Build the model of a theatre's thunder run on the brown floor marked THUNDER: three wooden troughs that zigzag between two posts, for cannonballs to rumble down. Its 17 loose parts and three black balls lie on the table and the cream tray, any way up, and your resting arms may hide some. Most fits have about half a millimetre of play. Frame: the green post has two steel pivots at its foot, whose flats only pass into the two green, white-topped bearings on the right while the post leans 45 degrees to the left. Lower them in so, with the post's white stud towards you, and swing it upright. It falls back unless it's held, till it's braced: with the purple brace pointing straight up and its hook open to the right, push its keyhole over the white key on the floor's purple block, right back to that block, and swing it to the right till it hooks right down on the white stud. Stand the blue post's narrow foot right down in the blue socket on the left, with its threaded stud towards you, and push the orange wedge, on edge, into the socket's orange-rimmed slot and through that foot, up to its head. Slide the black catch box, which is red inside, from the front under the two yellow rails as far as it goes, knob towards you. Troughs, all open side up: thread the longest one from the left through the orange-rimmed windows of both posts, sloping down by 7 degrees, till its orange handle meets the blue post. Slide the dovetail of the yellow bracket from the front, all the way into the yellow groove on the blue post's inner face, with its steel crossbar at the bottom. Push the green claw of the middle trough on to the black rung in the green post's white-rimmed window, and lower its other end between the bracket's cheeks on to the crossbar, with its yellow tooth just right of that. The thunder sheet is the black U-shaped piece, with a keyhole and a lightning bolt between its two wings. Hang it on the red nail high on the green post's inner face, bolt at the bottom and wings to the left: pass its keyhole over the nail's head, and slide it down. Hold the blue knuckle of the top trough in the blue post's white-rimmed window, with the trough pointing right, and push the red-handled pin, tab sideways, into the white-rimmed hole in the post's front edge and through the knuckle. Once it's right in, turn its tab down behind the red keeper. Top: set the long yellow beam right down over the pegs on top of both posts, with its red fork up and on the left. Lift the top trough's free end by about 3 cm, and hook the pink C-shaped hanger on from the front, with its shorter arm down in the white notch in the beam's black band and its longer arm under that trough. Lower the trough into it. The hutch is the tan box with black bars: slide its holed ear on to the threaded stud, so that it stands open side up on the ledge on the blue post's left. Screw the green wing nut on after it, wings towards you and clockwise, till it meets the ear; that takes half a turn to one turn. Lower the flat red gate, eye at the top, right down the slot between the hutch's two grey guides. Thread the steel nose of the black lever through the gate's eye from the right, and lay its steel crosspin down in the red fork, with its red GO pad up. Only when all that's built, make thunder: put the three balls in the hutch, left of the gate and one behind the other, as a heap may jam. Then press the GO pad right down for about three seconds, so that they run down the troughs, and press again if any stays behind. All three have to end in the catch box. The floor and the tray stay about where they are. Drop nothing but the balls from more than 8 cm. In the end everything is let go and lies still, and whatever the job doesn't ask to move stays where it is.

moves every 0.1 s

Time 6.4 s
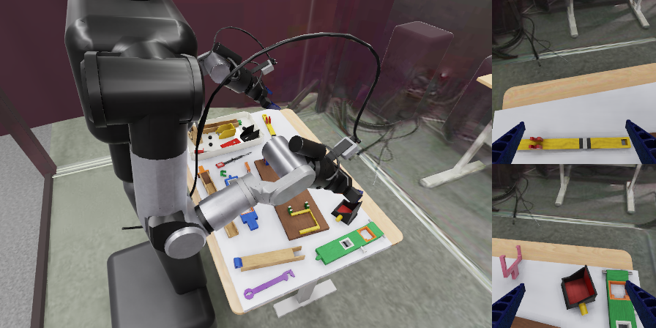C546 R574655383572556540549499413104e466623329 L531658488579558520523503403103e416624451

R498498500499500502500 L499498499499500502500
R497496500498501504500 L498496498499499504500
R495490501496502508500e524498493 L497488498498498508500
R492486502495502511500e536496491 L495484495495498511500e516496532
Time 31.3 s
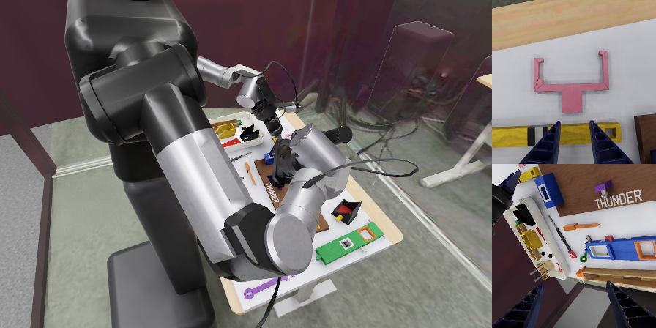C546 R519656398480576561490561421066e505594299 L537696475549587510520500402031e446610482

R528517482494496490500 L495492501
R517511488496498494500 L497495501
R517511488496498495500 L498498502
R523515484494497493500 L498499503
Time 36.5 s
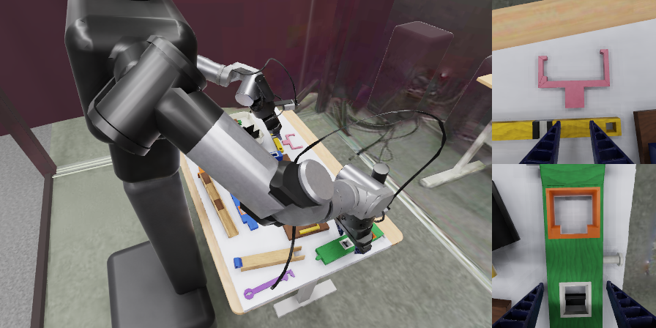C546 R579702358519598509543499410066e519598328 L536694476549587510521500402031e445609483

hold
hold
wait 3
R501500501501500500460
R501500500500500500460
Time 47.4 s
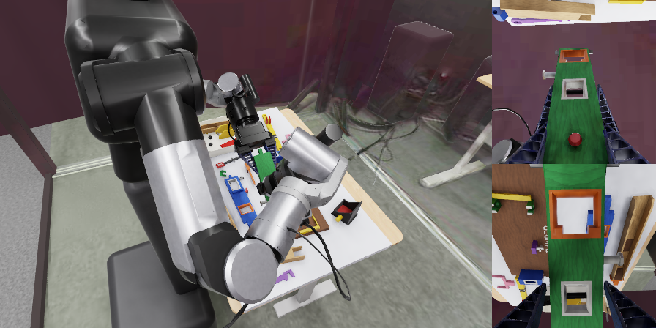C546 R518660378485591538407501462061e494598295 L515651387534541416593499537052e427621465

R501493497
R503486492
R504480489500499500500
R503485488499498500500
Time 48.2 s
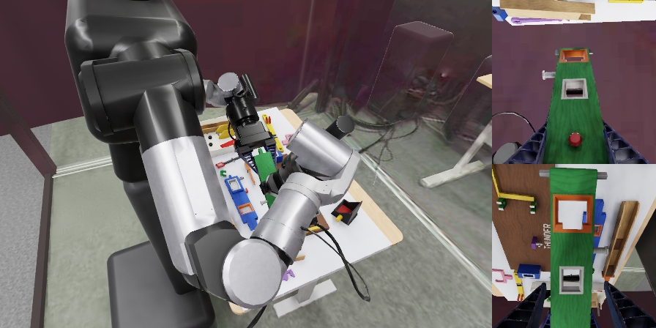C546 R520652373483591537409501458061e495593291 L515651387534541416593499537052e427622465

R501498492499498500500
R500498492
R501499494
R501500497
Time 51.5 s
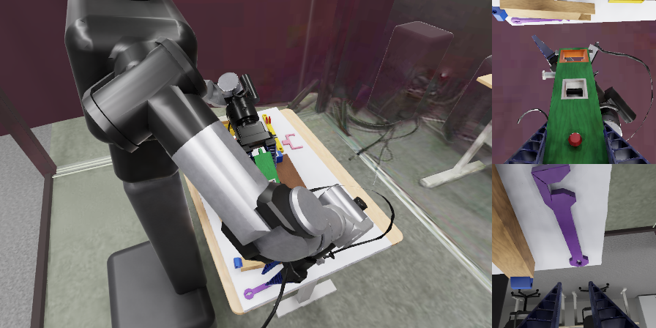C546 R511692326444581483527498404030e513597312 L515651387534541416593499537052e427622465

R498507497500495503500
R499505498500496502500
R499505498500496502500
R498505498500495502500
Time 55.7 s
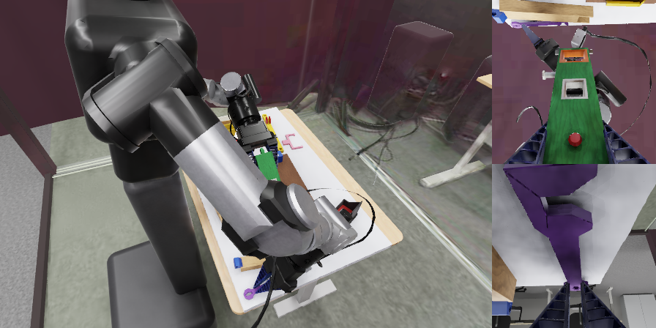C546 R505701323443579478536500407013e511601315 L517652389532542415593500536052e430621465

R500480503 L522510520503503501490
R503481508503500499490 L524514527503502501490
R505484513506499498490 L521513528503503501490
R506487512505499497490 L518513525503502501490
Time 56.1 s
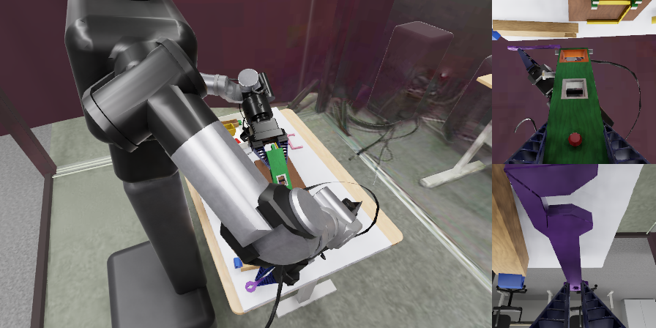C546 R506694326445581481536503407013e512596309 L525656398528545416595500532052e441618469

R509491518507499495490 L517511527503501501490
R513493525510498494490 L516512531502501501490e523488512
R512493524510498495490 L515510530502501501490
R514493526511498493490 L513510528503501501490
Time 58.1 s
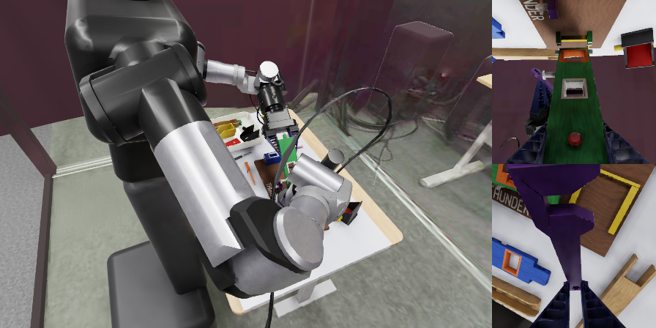C546 R529680366494594535564530429013e506585293 L535663417525549417596501529052e456611473

R502495509504499496490
R502497507503499496490
R503497507503499496490
R501498505502500498490
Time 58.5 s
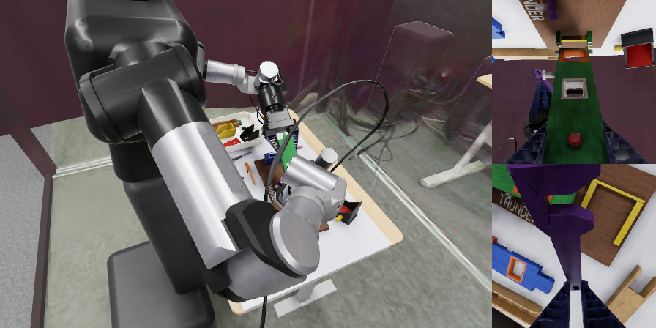C546 R530679369498592539566530431013e504585292 L535663417525549417596501529052e456611473

R502497505502499497490
R502497506503499497490
R501497505502500498490
R501499502
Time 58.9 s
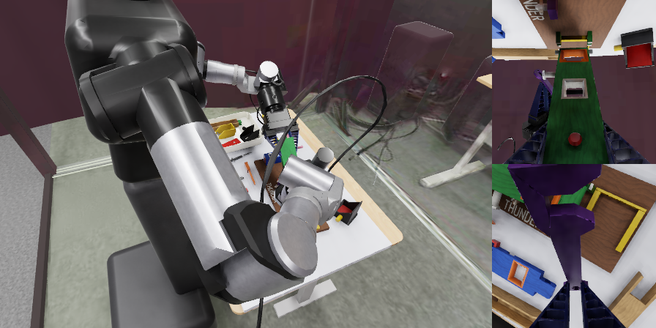C546 R530678370501591541568529433013e504585291 L535663417525549417596501529052e456610473

hold
hold
hold
Le503491512
Le506482523
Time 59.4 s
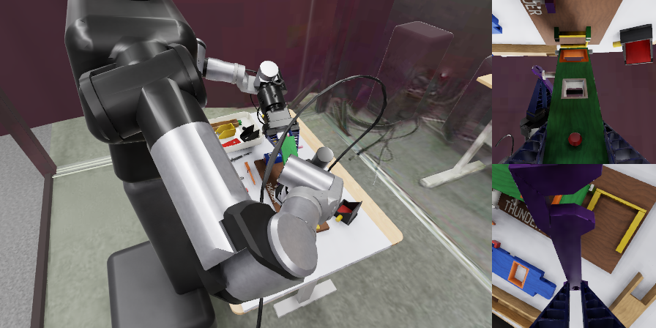C546 R530678370501591541568529433013e504585292 L536662417526548416596501529052e456609476

L498505501e508480523
L497506499
L497505500
L499503501
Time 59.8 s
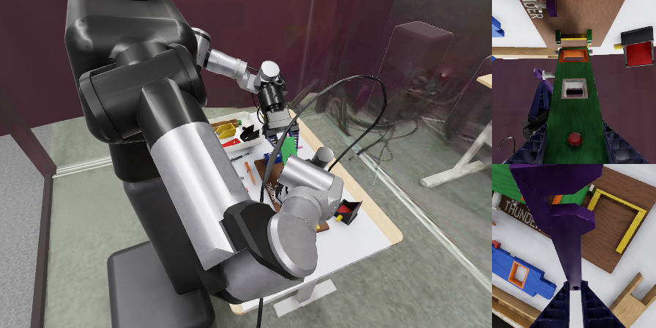C546 R530678371501591541568529433013e504585292 L535663417525549416596500528052e458604481

L499502501
L499502500
L499502500
L499502500
L499502500
L499502500
L499502500
L500502500
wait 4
L500502499
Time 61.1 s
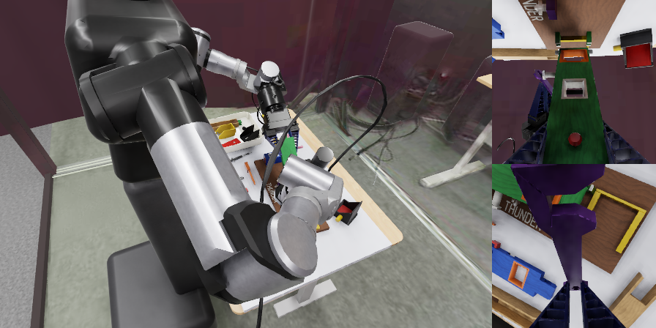C546 R530678371501591541568529433013e504585292 L535663418525549417596500529052e458604481

L500503500
L500504500
L500503500
hold
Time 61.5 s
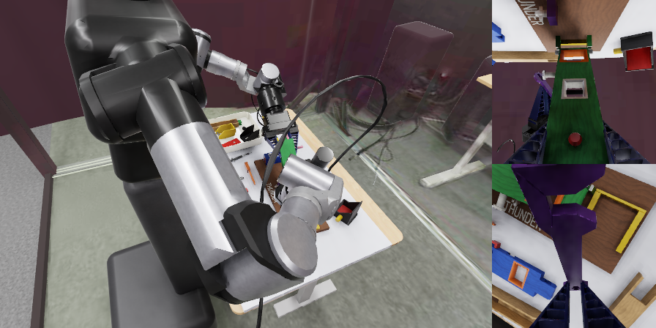C546 R530678371501591541568529433013e504585292 L535665418525549417596500529052e458605480

hold
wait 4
L501500500
L501501499
L500503499
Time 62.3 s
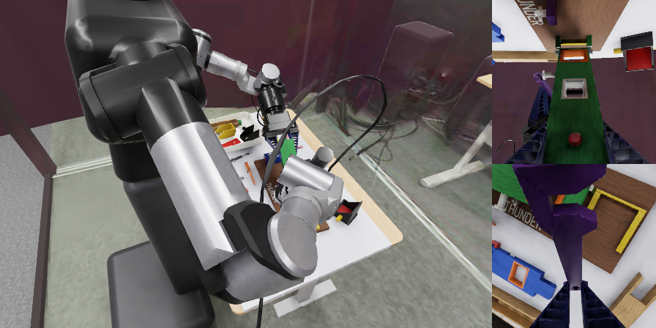C546 R530678371501591541568529433013e504585292 L535665417525549417596500528052e459605479

L500504500
L500505501
L500504501
L500504500
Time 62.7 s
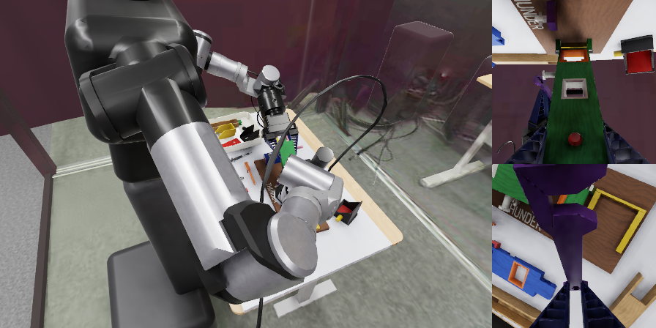C546 R530678371501591541568529433013e504585292 L535667418525549417596500528052e459605478

L500504500
L500505499
L500500500
L500500500
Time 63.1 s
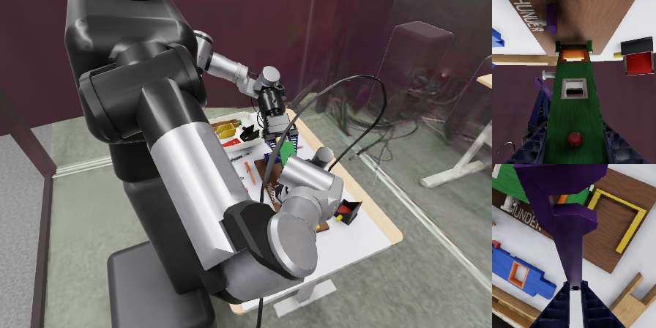C546 R530678371501591541568529433013e504585292 L535667418524549416596501528052e460605478

hold
hold
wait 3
L499500500
hold
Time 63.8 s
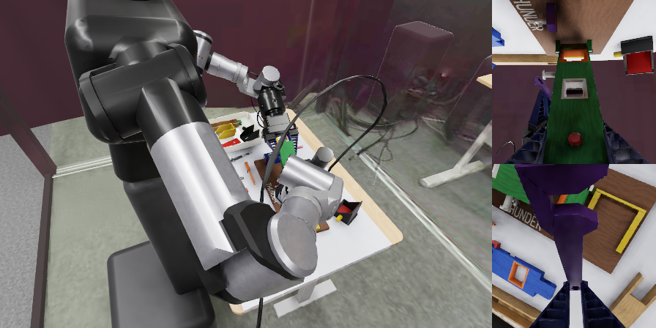C546 R530678371501591541568529433013e504585292 L535667418525549416596500529052e460605478

L499502500
L499503500
L499505500
L499505500
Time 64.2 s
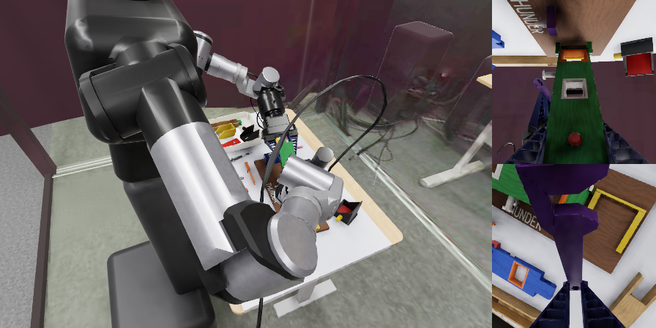C546 R530678371501591541568529433013e504585292 L535668418525549417596500529052e460606478

L500504500
L500504500
L500503500
L500502500
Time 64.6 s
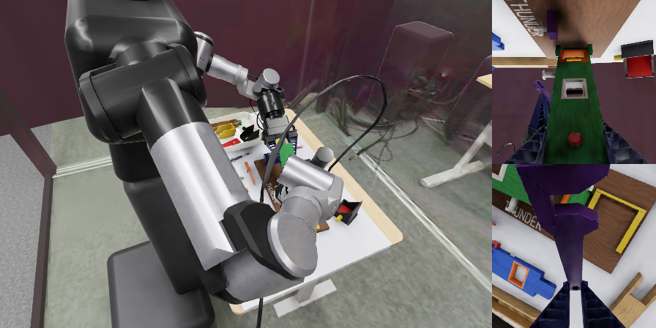C546 R530678371501591541568529433013e504585292 L535670418525549416596500529052e460606477

hold
L500500500
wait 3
L500499499501500500490
L501497497503500501490
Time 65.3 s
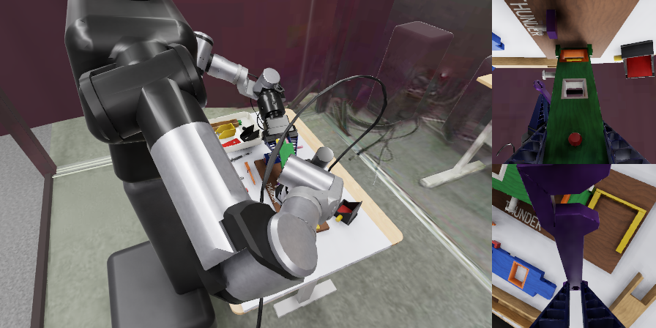C546 R530678371501591541568529433013e504585292 L535669417525550417596501529052e460605477

L502494493506500502490
L503491490509500502490
L503489487512501502490
L504488485513501503490
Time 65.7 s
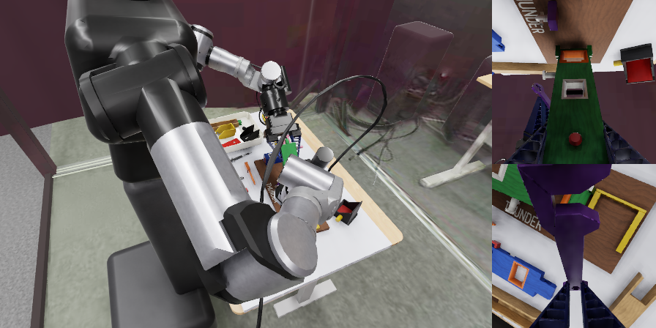C546 R530678371501591541568529433013e504585292 L536665414522562425596501529052e461601482

L504488484513501503490
L504489483512501503490
L505490483512501502490
L505491482512501503490
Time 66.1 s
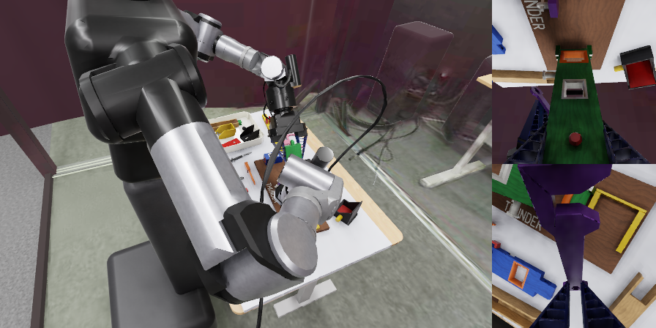C546 R530678371501591541568529433013e504585292 L538661407519576437596501530052e468594483

L505491482513501503490
L505492481513501503490
L505493481513502503490
L505494481512502503490
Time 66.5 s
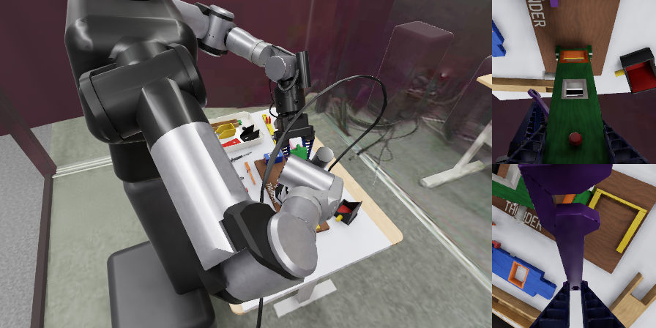C546 R530678371501591541568529433013e504585292 L540658400514587452596500529052e479586476

L505495482511501503490
L505497484510501503490
L504498488508501502490
L503499491507500502490
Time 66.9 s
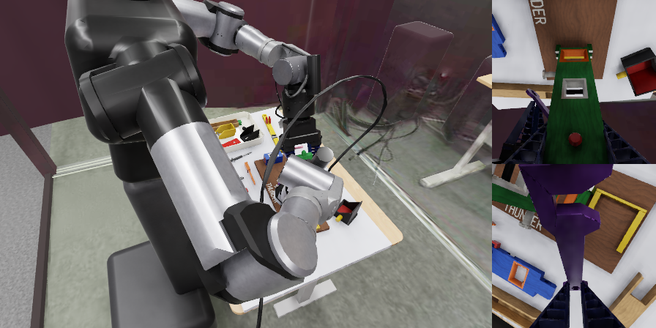C546 R530678371501591541568529433013e504585292 L542657395510593464596500529052e486581466

L502499492506500501490
L502499493505500501490
L502500494504500501490
L502500496503500501490
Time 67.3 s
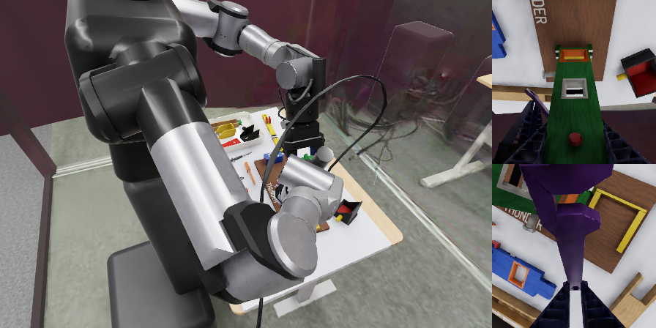C546 R530678371501591541568529433013e504585292 L542656392509595470596500529052e489579460

L502500496503501501490
L502500495504501501490
L501500497
hold
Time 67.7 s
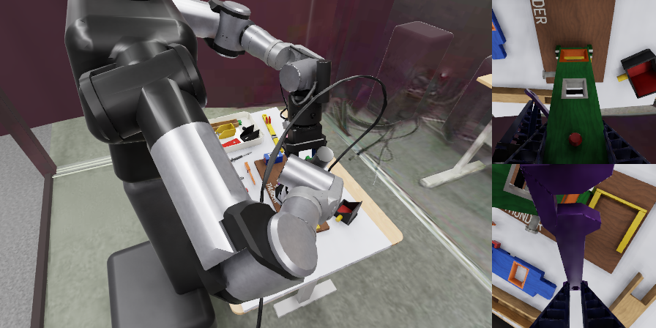C546 R530678371501591541568529433013e504585291 L543656391508596473596500528052e490578457

hold
hold
R496495498501500499490
R492491495
R482487489500500499490
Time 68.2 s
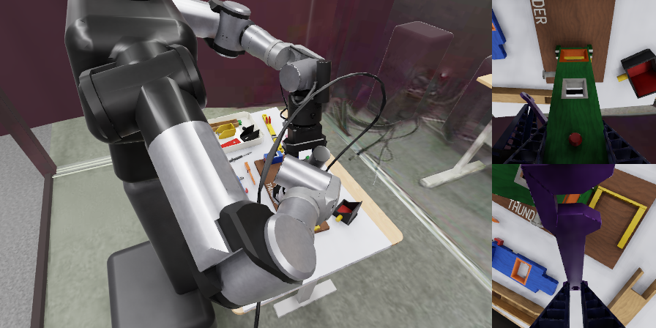C546 R528676369502591541568529433013e502583289 L543656390508596473596500528052e490578456

R475483486499500498490
R478487489
R475493490498501498490
R471497485496503497490
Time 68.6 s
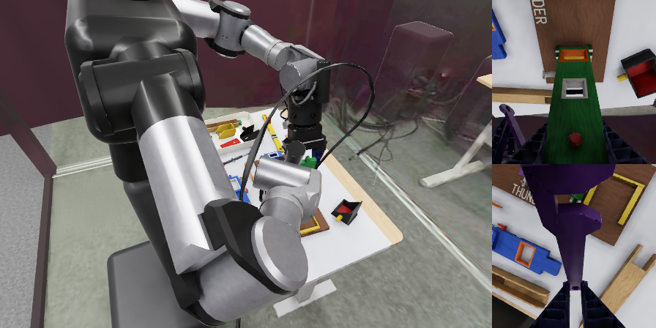C546 R519672364507592539567524430013e497578284 L543656390508596474596500528052e490578456

R468498487496502499490
R471508492493505498490
R471518496489508496490
R475514501494505499490
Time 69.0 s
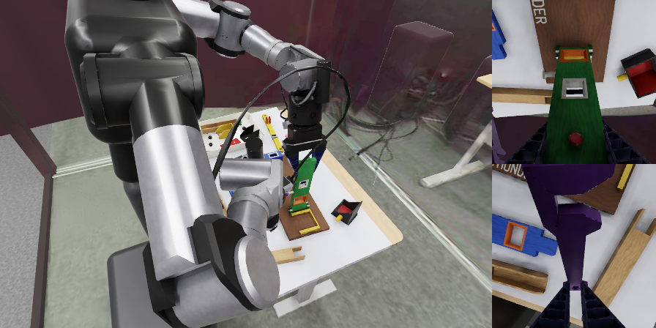C546 R509675360514595527562513423013e490586285 L543656390508596474596500528052e490578456

R485515510494506498490
R493523515491511493490
R493524528494511493490e476559542
R499521529495510492490
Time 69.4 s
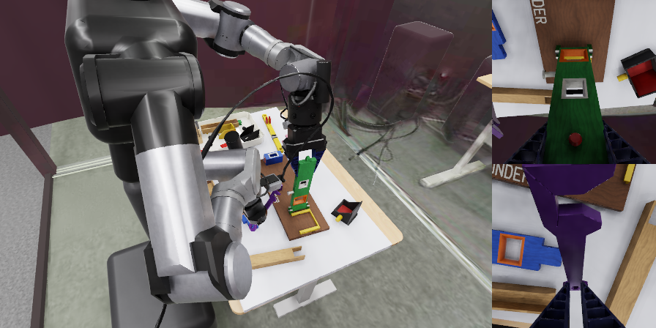C546 R507683368526595515551499414013e483604297 L543656390508596474596500528052e490578456

R502515523496508493490
R503512525498506494490
R508510529499507492490
R508509532500507492490
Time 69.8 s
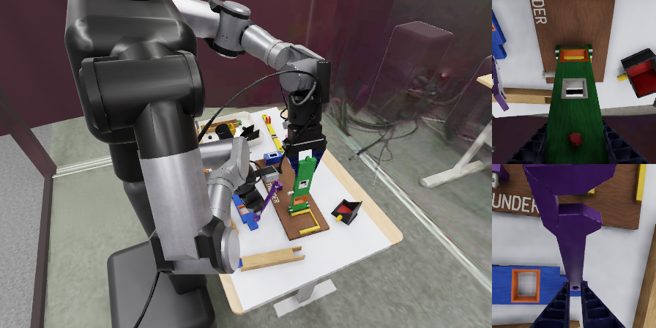C546 R510688379538592509540492409013e478616312 L543656390508596474596500528052e490578456

R508508532501506492490
R510506532502505491490
R509505533502504491490
R509503534504504491490
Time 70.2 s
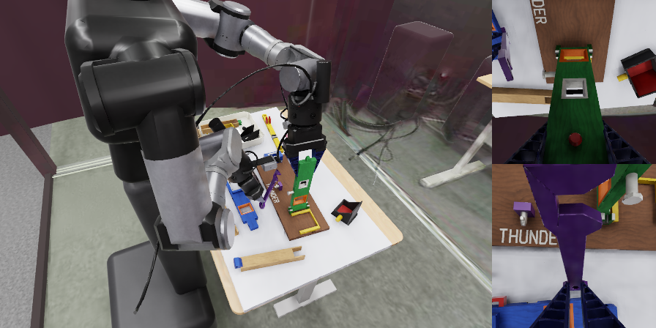C546 R515689393551586508532491406013e476621325 L543656390508596474596500528052e490578456

R510502535505504491490
R510501531505503491490
R505501518503501495490
R504501514503500495490
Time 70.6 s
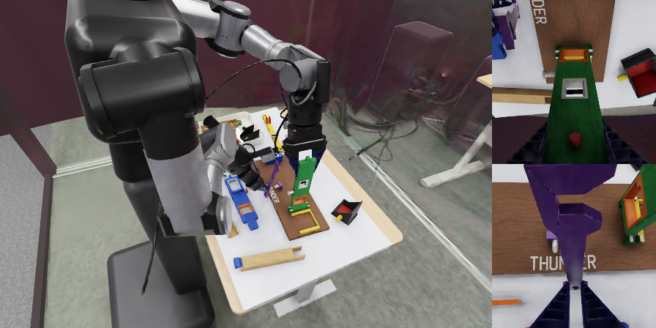C546 R519690403560579511527494404013e475623333 L543656390508596474596500528052e490578456

R506500516505501494490
R504501517505500494490
R504501513504500495490e507500506
R503501511503500496490e510499505
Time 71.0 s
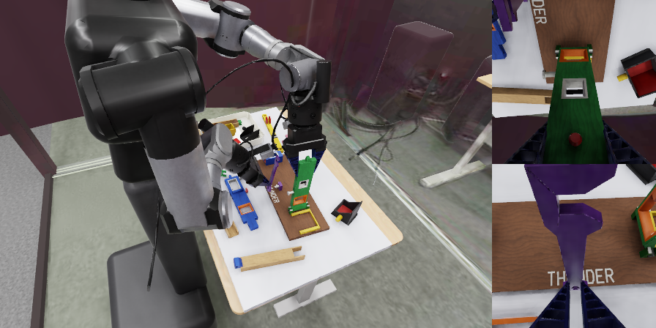C546 R521689409566573516525498403013e475623336 L543656390508596474596500528052e490578456

R503500506
R503501503504499496490
R504502504507498494490
R503506500506498494490
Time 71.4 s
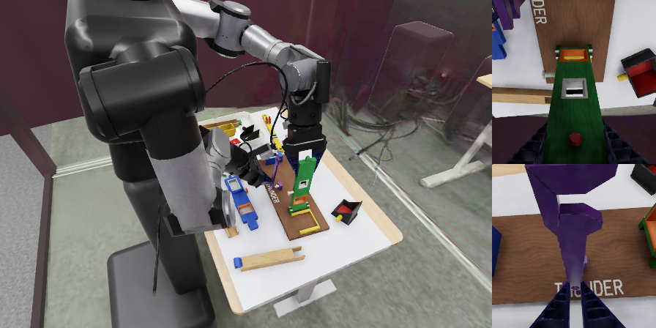C546 R523689412571567522526504404013e477623334 L543656390508596474596500528052e490578456

R501505498504498496490
R500505494502497497490e507498491
R500504494501498498490e508498492
R500502498
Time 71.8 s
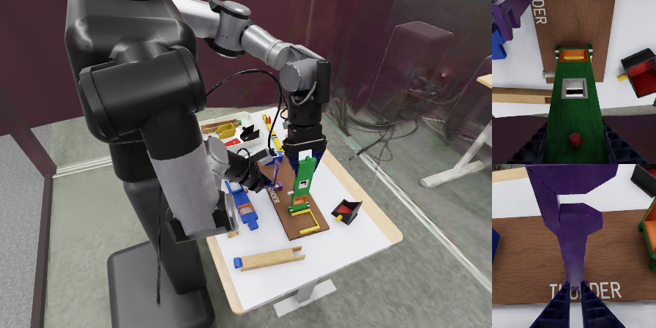C546 R523691410573563526529506404013e478622331 L543656390508596474596500528052e490578456

hold
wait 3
R500500501
R501499501498501499490
R502499501497501499490
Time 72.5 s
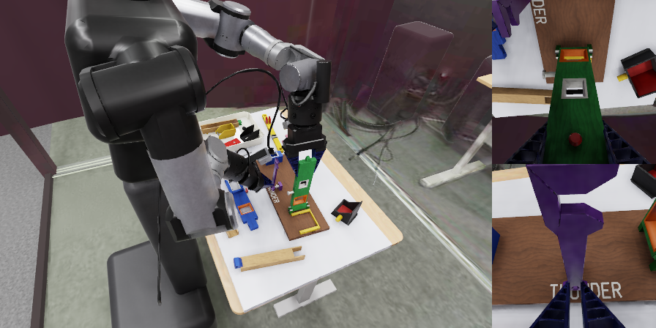C546 R523691411574563525528504404013e478622333 L543656390508596474596500528052e490578456

R502500501496501499490
R503501499497502499490
R503500500
R503500498e508499501
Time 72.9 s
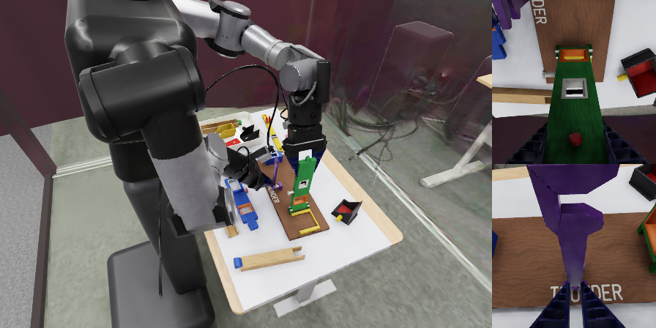C546 R524691411575563522527501404013e478623335 L543656390508596474596500528052e490578456

R503500499e509499501
R502500499
R502500499
R502500500
R502500500
R503500500
R503500500
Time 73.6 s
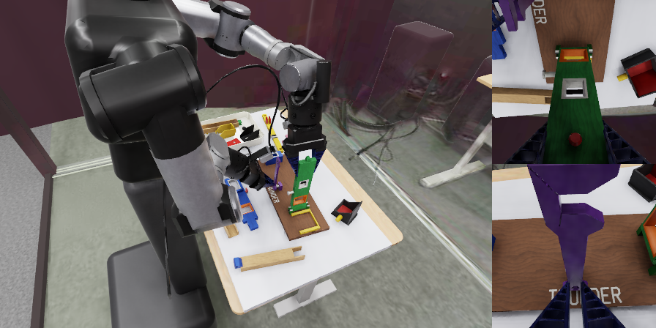C546 R525691411575563521527501404013e480622336 L543656390508596474596500528052e490578456

R503499500e508498501
R503499501e509498501
R503499501
R503499501
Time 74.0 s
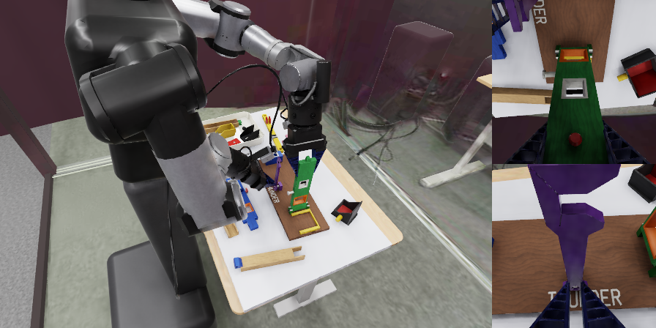C546 R526691411575563521527501404013e482622336 L543656390508596474596500528052e490578456

R503499501
R504499501
R504499501
R504499502
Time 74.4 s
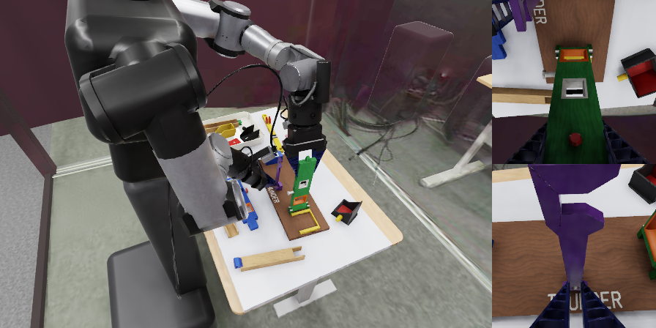C546 R526691411575563521527501404013e483622336 L543656390508596474596500528052e490578456

R504499501
R504499501
R504499501e508498502
R504499501500500499490e508498503
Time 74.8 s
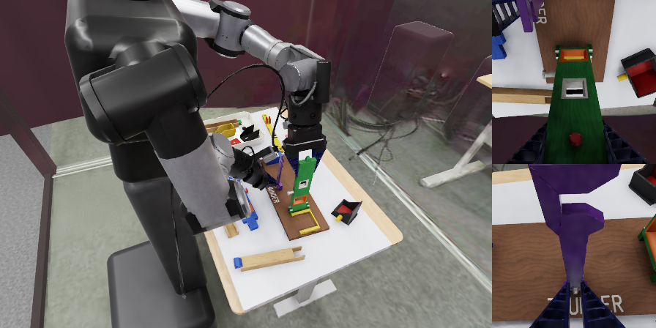C546 R527691411575563521526501404013e484621337 L543656390508596474596500528052e490578456

R503499501
R502499501
hold
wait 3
R501500500503500500490
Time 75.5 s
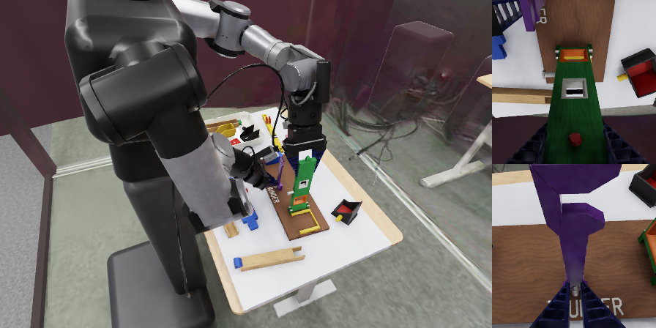C546 R528691411575562521527501404013e485621337 L543656390508596474596500528052e490578456

R501500499506500500490
R500500499508500501490
R500500498510500502490
R500500498510500502490
